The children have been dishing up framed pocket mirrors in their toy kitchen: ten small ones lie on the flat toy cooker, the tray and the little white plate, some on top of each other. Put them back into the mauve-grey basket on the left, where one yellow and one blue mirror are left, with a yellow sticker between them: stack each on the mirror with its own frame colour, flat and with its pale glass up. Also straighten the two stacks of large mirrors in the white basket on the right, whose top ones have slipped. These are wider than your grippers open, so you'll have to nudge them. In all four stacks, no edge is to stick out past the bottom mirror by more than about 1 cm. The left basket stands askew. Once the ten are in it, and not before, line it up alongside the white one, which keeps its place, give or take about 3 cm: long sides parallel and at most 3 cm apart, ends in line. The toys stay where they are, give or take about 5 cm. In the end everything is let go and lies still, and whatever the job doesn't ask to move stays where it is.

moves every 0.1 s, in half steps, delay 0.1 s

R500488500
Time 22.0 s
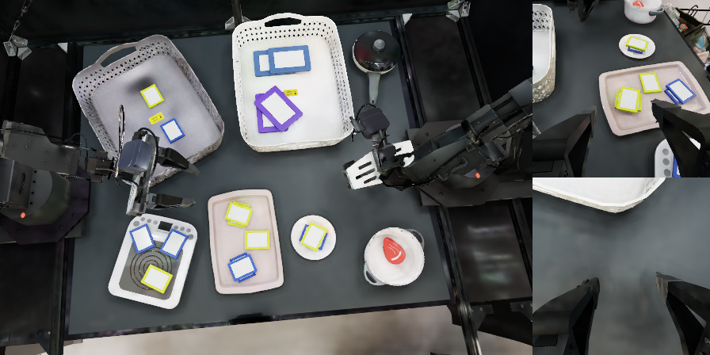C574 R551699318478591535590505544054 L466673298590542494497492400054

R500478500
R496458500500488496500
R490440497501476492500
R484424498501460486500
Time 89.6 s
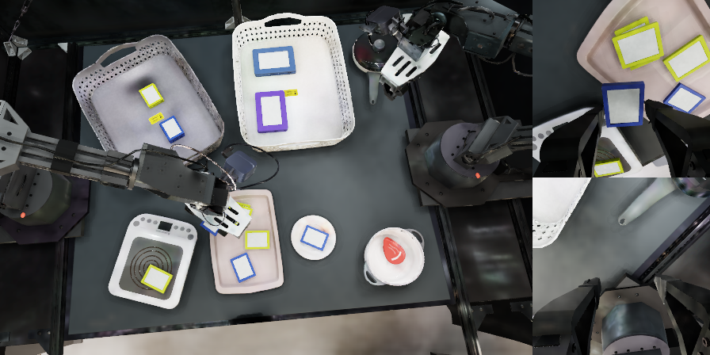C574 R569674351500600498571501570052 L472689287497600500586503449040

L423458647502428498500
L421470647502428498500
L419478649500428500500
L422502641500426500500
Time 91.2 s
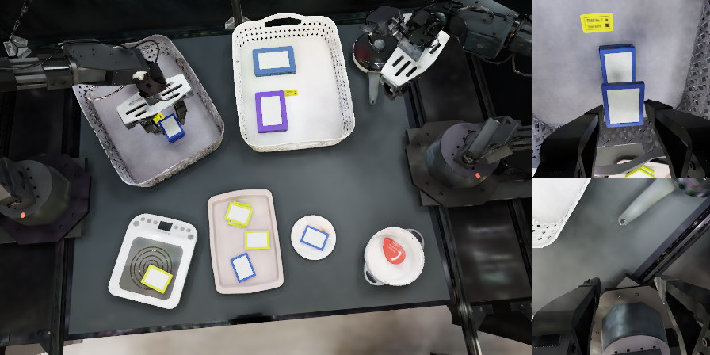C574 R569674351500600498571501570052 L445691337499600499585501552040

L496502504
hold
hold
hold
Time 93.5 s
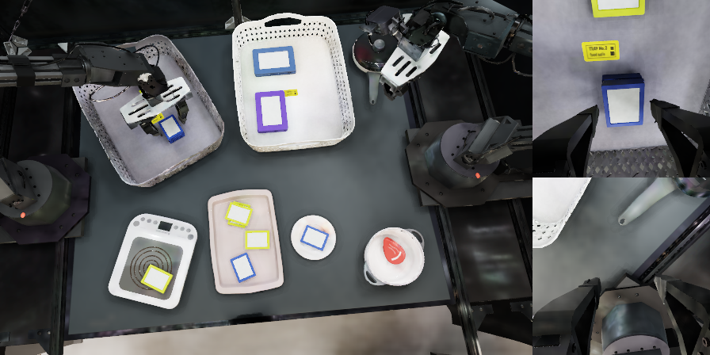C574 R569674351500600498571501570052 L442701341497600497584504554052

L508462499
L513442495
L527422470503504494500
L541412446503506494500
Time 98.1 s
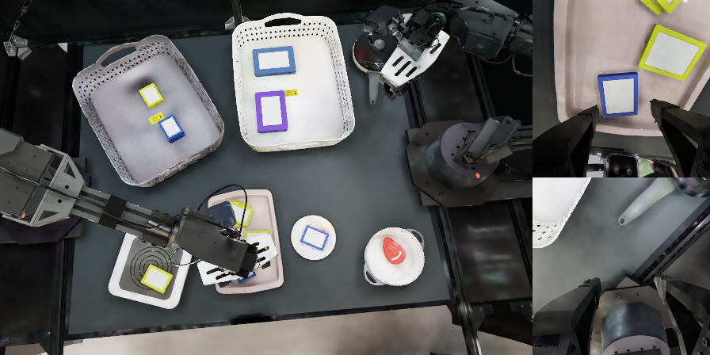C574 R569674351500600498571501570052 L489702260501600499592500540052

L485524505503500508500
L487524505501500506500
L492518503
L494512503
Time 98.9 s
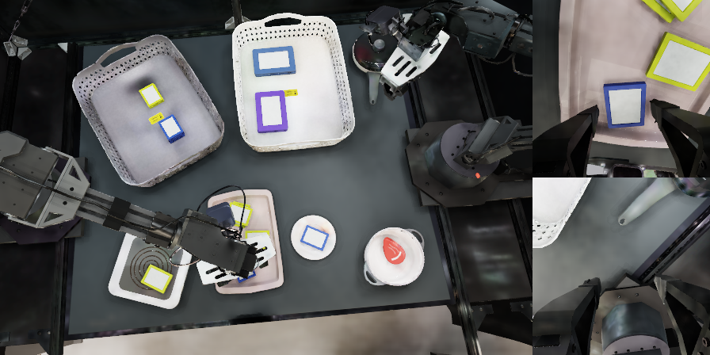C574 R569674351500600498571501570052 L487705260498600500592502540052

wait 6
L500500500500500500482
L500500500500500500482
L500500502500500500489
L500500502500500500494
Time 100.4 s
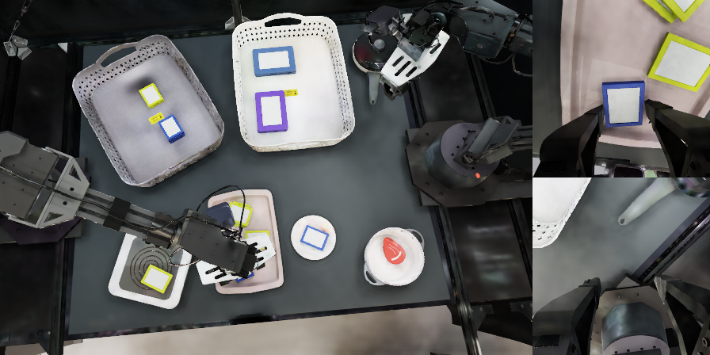C574 R569674351500600498571501570052 L487705260497600500592503540040

L496448518
L479434550498496496500
L462428581498494496500
L449432616498492496500
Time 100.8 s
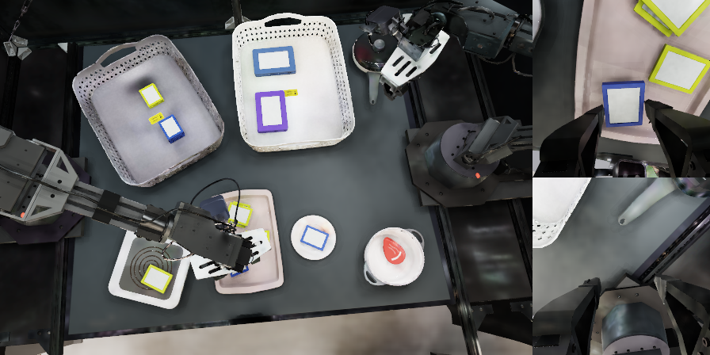C574 R569674351500600498571501570052 L483699265496600501591504540040

L439436631498492496500
L430440638498492496500
L428442640500492496500
L426448640500492496500
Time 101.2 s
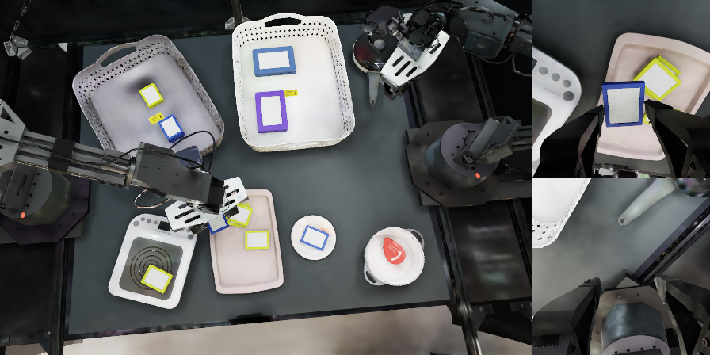C574 R569674351500600498571501570052 L472690287496600499590503544040

L424454639500492498500
L422466641500492500500
L422474641500492500500
L425496635500492500500
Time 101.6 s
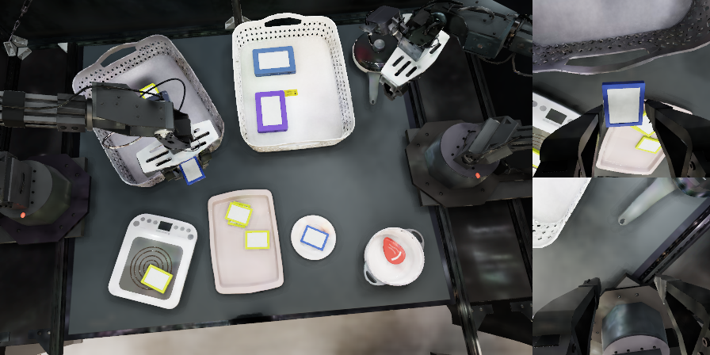C574 R569674351500600498571501570052 L459683312497600499588503547040

L427512630500492500500
L444530601502492498500
L458544576502492498500
L477538546
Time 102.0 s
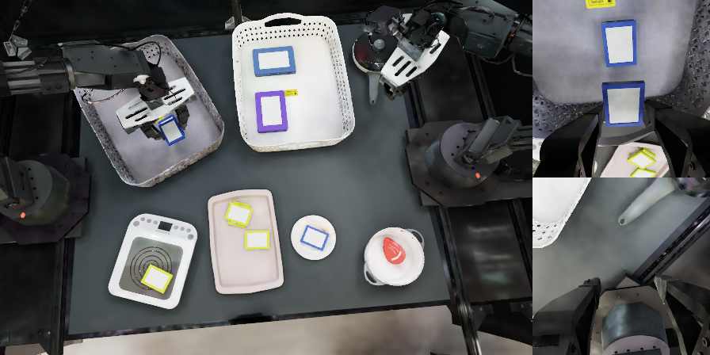C574 R569674351500600498571501570052 L447685333498600498585503552040

L485532529
L490518515
L495510508
L498506502
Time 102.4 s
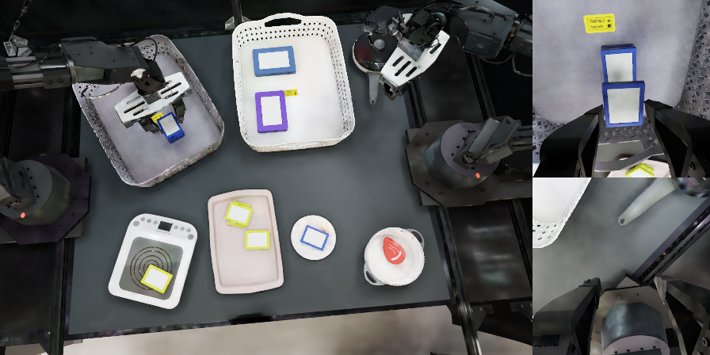C574 R569674351500600498571501570052 L445689337499600499585502553040

L500506502
L498506502
L498504502
hold
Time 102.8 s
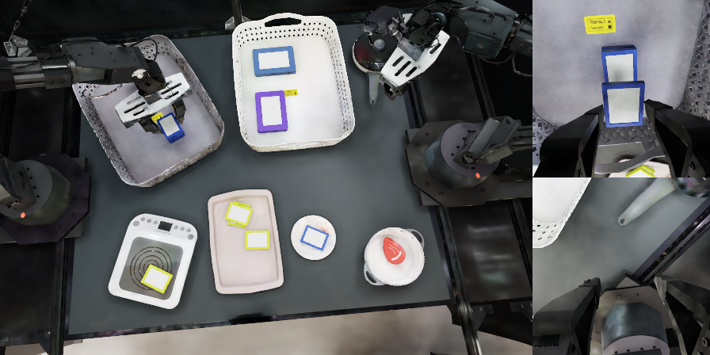C574 R569674351500600498571501570052 L445690337498600499585502553040

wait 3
L495512508500498500500
L490524517
L488540521500496502500
L488550519500496502500
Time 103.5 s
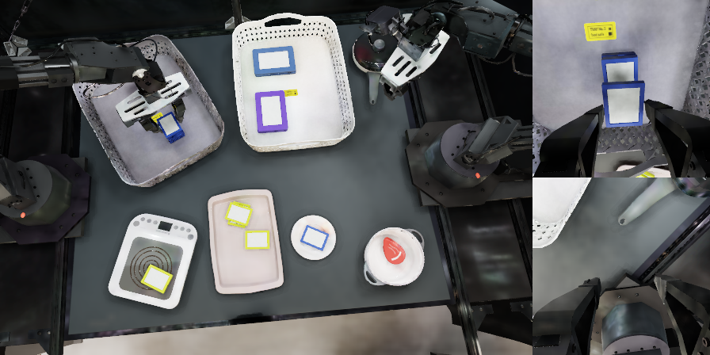C574 R569674351500600498571501570052 L444693339498600499585502553040

L493540509502496502500
L496524504
L498510500
hold
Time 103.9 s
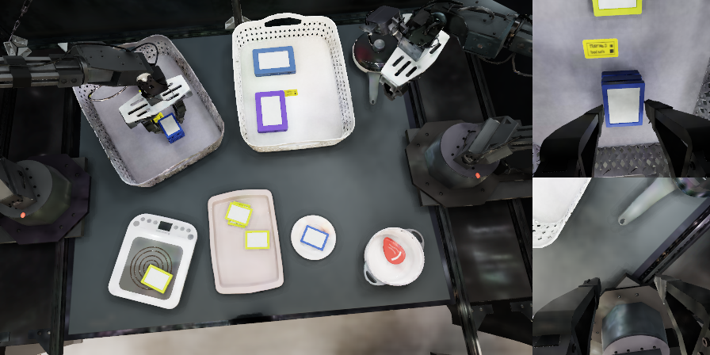C574 R569674351500600498571501570052 L442699341497600499584503554040

hold
hold
hold
hold
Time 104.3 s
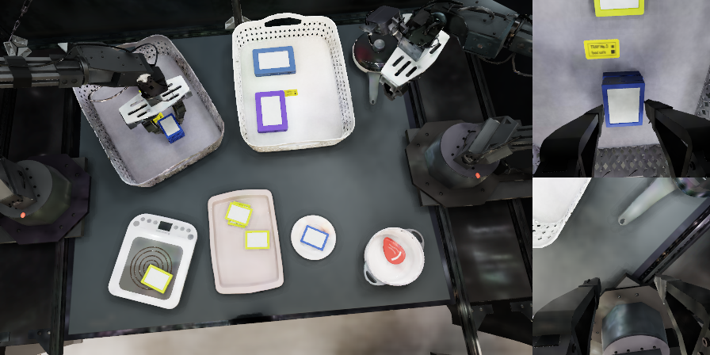C574 R569674351500600498571501570052 L442699341497600499583503555040

hold
L500500500500500502514
L502500500500500500513
L502498500500500500509
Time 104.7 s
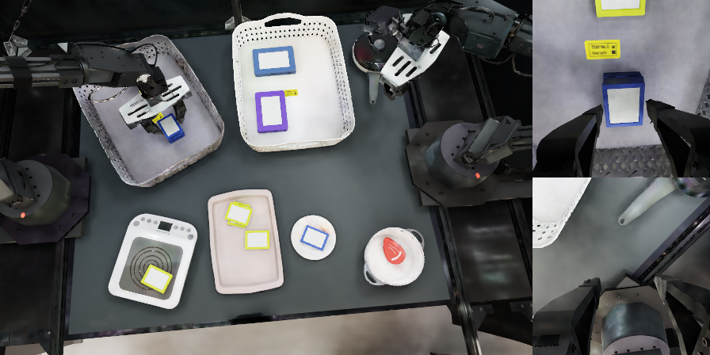C574 R569674351500600498571501570052 L442699341496600499583503555047

L504498500
L504498500
L504498500
L506488503
L506480503
L508464497500514500500
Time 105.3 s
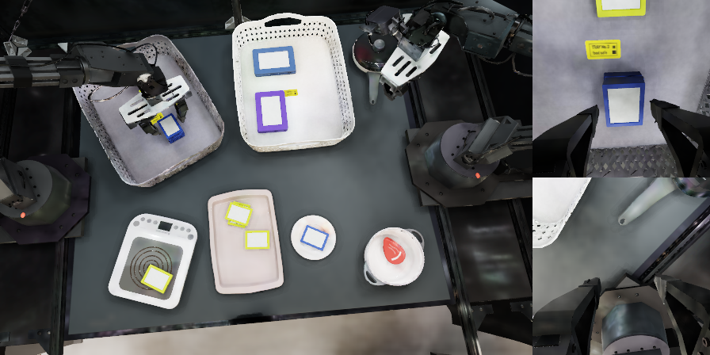C574 R569674351500600498571501570052 L442699341496600499583504555052

L511450493500528498500
L527432472500548496500
L541424454500560496500
L563428428498570496500
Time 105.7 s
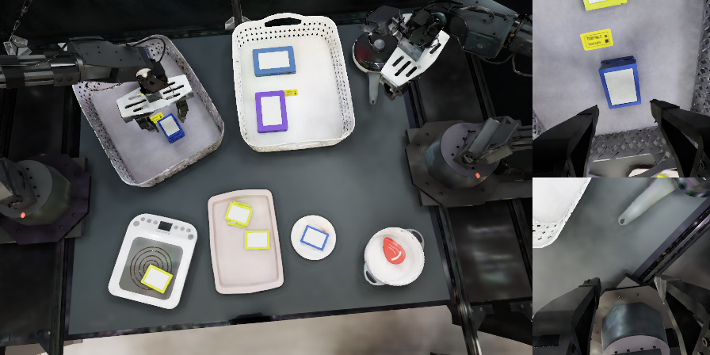C574 R569674351500600498571501570052 L444691338495600499592505538052

L577434411498576496500
L584456400498580498500
L587478394500580498500
L589502392498580498500
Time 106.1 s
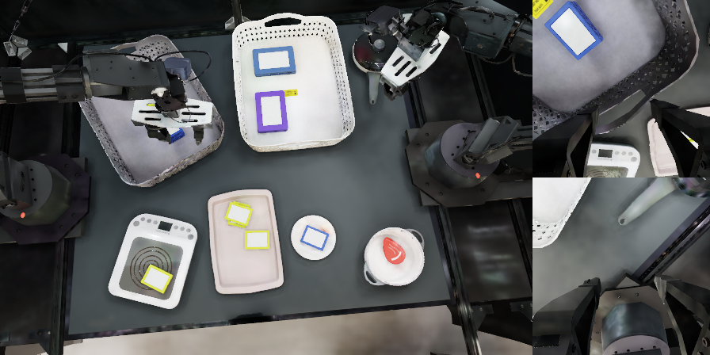C574 R569674351500600498571501570052 L457682323496600500600504492052

L589512392498580498500
L588524396498578498500
L588530396498580498500
L586536396498580498500
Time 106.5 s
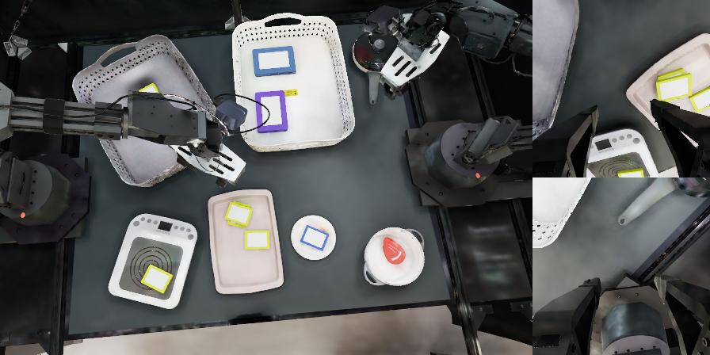C574 R569674351500600498571501570052 L472686305496600500583504445052

L586536396498578498500
L584536400498578498500
L582534403498578496500
L568530420498574496500
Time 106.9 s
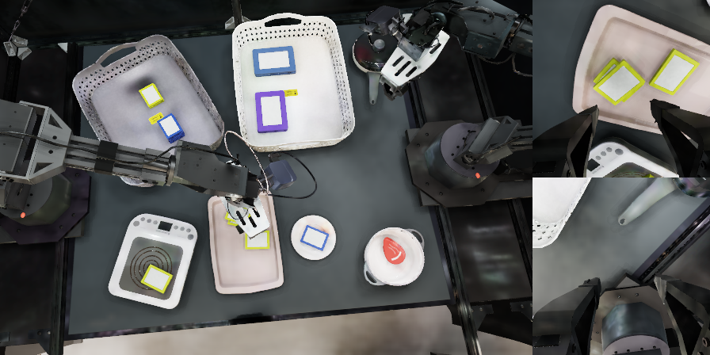C574 R569674351500600498571501570052 L486694287495600501546503412052

L557524435498568496500
L540516458498552496500
L527510474498538496500
L517498488498520496500
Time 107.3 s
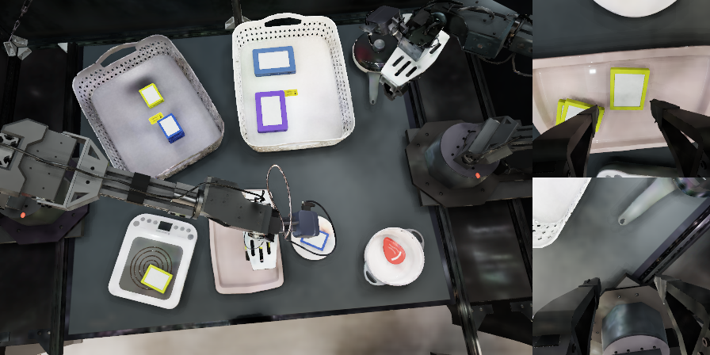C574 R569674351500600498571501570052 L494701277495600502509503400052

L513490493498510496500
L511486495497504494500
L509486495499502494500
L508486497
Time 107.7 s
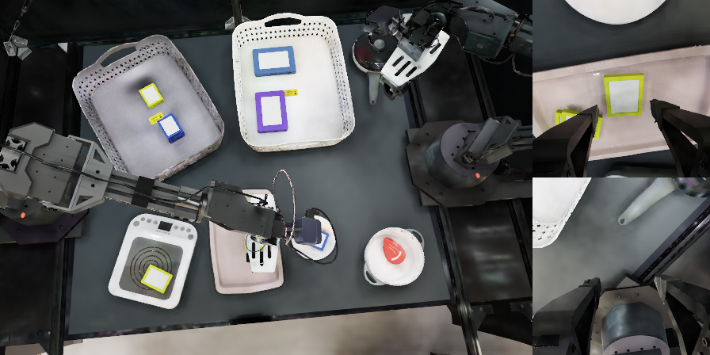C574 R569674351500600498571501570052 L495702276496600502504502400052

L506486497
L506486497
L506486499
L504486498
L504486498
L504492498
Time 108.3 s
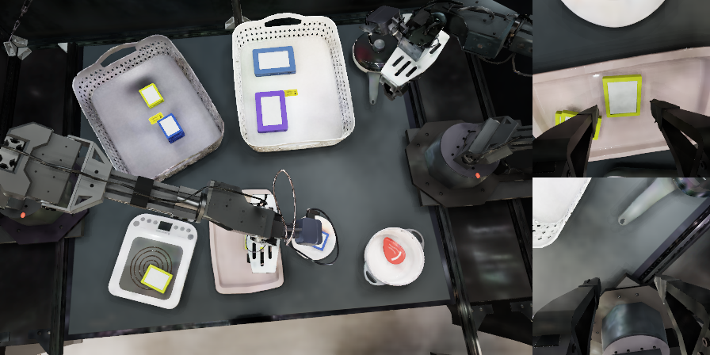C574 R569674351500600498571501570052 L495701276497600502503502400052

L502496500
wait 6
L498506502
L496514504
L494524503
L492534503500502504500
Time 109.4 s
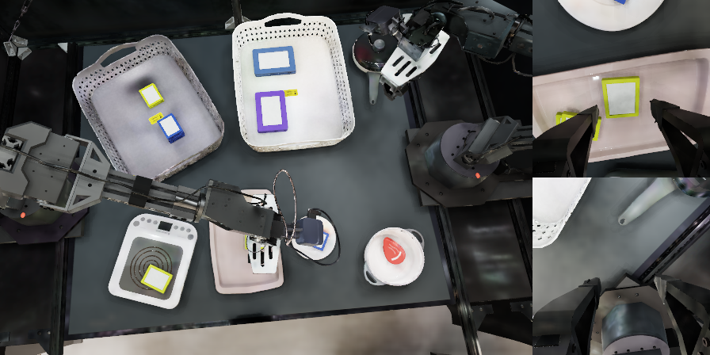C574 R569674351500600498571501570052 L496701275499600501503502400052

L491532505
L489530505
L487530507499498506500
L485530507499498506500
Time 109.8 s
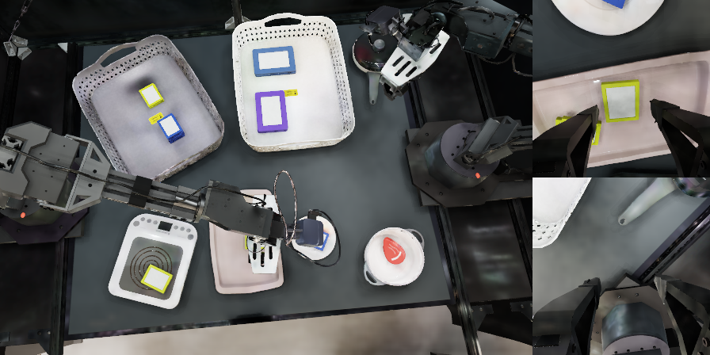C574 R569674351500600498571501570052 L497701275501600501501501400052

L487528505499498506500
L487524505501498506500
L487524507501498508500
L489522507501498506500
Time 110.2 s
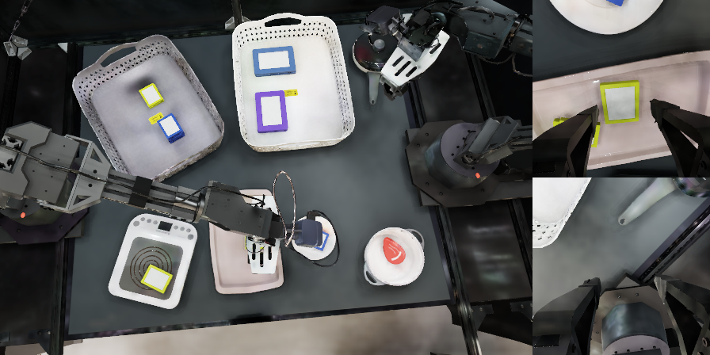C574 R569674351500600498571501570052 L496703275500600501501501400052

L494516503
L498508504
L498504504
hold
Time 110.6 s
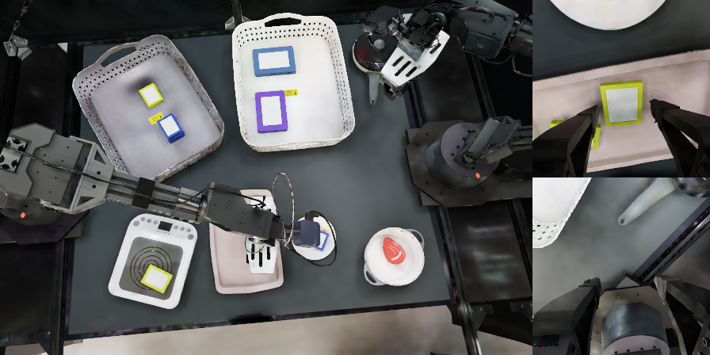C574 R569674351500600498571501570052 L495705275498600501502501400052

hold
hold
hold
L500500500500500500482
L500500500500500500482
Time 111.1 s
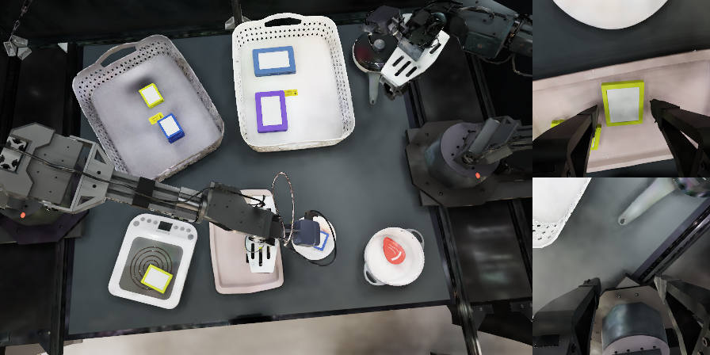C574 R569674351500600498571501570052 L495705276498600501502501400048

L500500500500500500489
L500500500500500500494
L500500500500500500494
L500500500500500500494
L502492498500500500504
L504482498
L497464506500506500500
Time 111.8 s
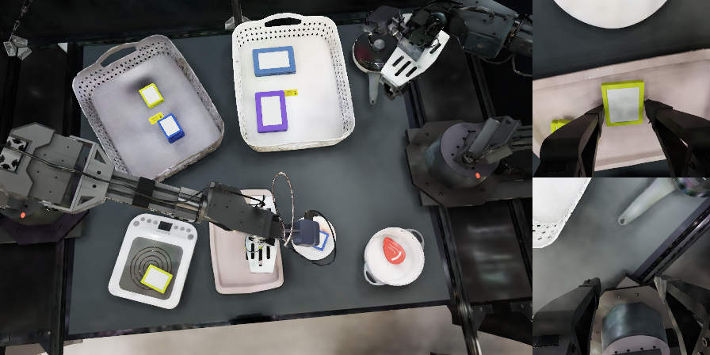C574 R569674351500600498571501570052 L494705276497600501502501400040

L495448514498512498500
L478432544498520496500
L457424568499526494500
L435424594498530496500
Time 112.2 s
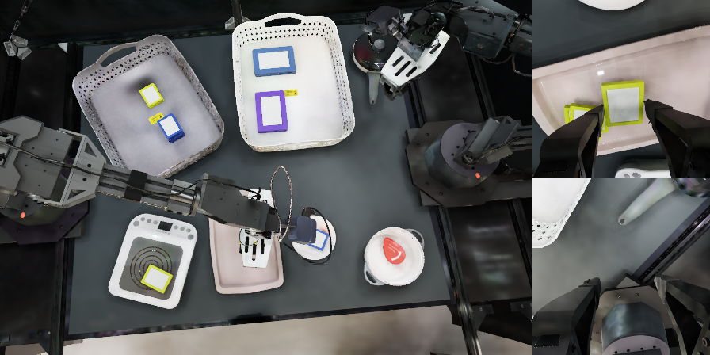C574 R569674351500600498571501570052 L491699280496600501493501400040

L423428609498532496500
L416432616498534496500
L414436618500534496500
L412446618500534496500
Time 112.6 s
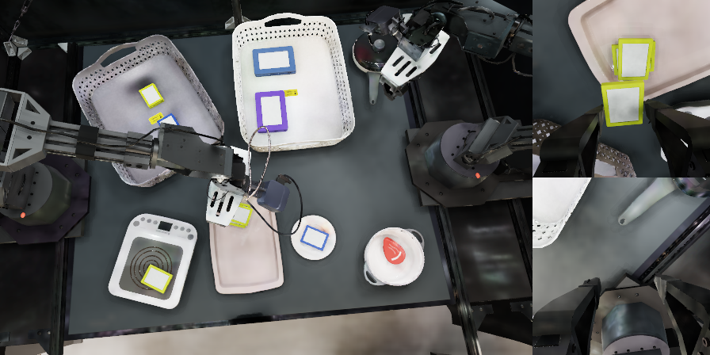C574 R569674351500600498571501570052 L477689299496600500472499404040

L410456620500532496500
L408472622500532498500
L406486623500532498500
L406500621500532498500
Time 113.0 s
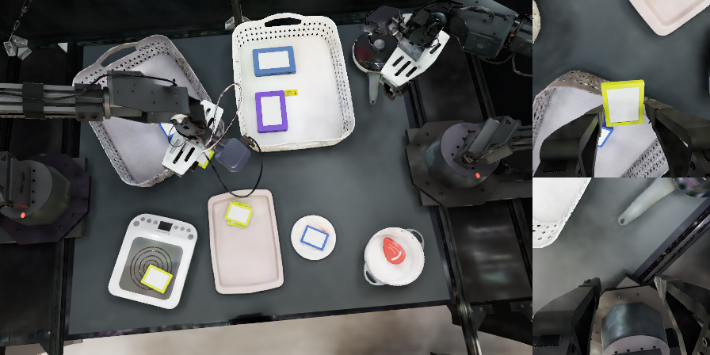C574 R569674351500600498571501570052 L461682321498600500452499412040

L406510619500532498500
L408520620500532498500
L408526620500532500500
L411530614500532500500
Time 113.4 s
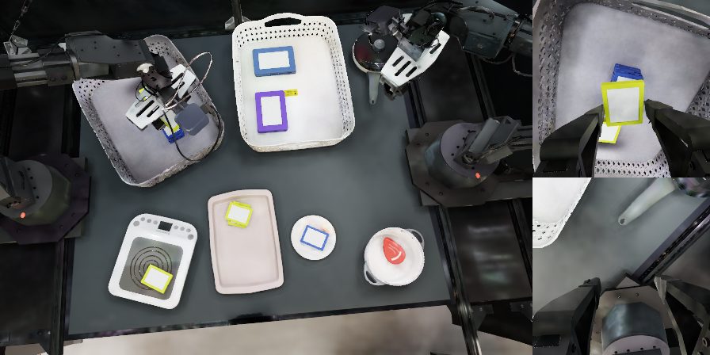C574 R569674351500600498571501570052 L445685343499600500434499424040

L415532608500532500500
L429532588498530500500
L443536571498528502500
L466532543498522502500
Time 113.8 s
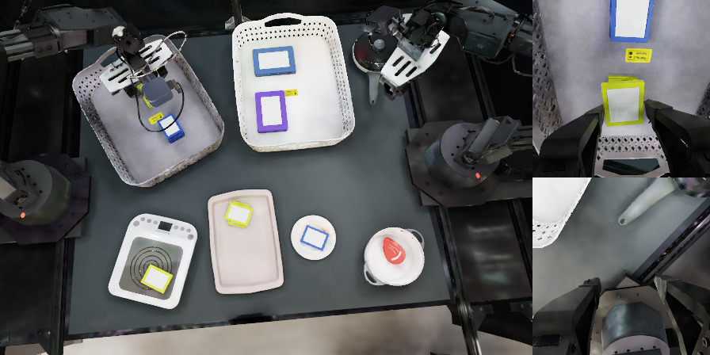C574 R569674351500600498571501570052 L431689361500600501421500439040

L480528522498518502500
L491520505496512502500
L496514500496506502500
L498510496
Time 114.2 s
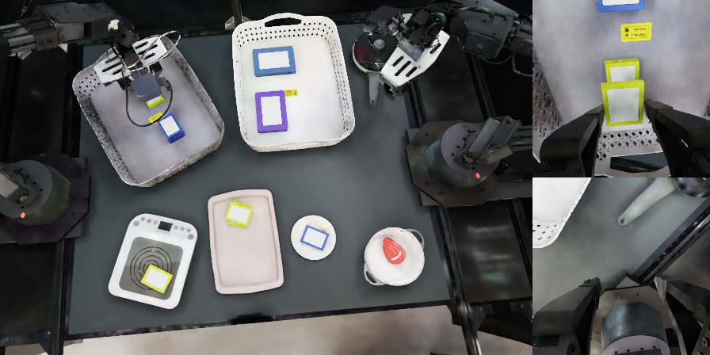C574 R569674351500600498571501570052 L427692366500600501415500447040

L498508496
L498508496
L498508496
L500506496
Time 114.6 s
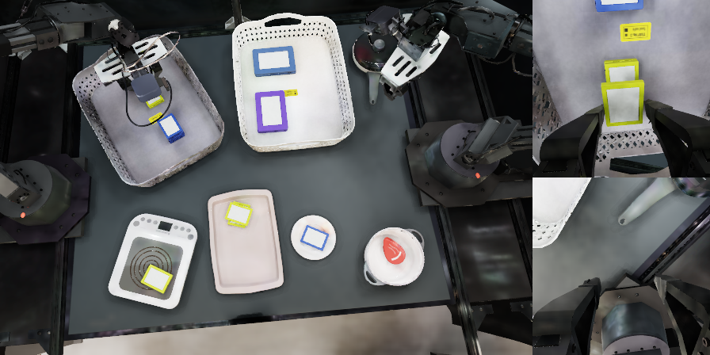C574 R569674351500600498571501570052 L427693366500600500415500447040

hold
hold
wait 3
L500512498
L500526498502498500500
